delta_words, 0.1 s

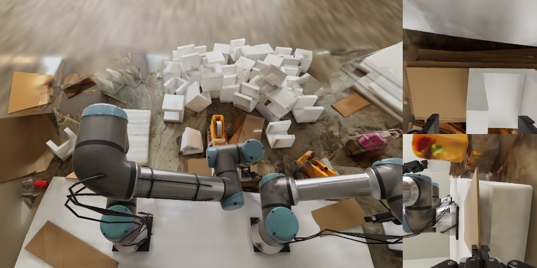R 799 1053 259, -98 19 -7, 19 98 2, 4. L 183 924 473, -2 95 31, -100 -1 -5, 88. Camera 1129, 2 82 57, 100 -2 0

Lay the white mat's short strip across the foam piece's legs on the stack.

R up 16 tipleft 4 close 4 L right 1 up 25 near 7 tipaway 0
